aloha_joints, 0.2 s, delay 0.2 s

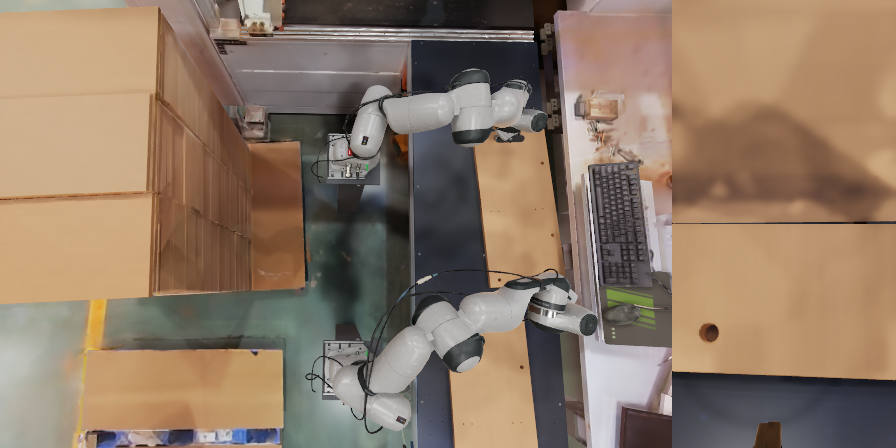R joints 61 54 -51 -90 59 117 -105, 633 -144 91, -3 21 -98, 100 10 -1, 2. L joints -15 45 28 -109 19 149 75, 602 649 5, -4 47 -88, -100 -6 2, 84. Camera -114 -91 1513, 0 15 -99, 100 2 0
[-0.268, 0.785, 0.485, -1.902, 0.323, 2.601, 1.313, 0.95, 1.073, 0.935, -0.889, -1.568, 1.037, 2.050, -1.834, 0.02]

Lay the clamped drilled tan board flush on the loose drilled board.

[0.051, 0.779, 0.239, -1.727, 0.090, 2.515, 1.640, 0.94, 1.010, 1.026, -0.807, -1.500, 1.070, 2.119, -1.809, 0.02]
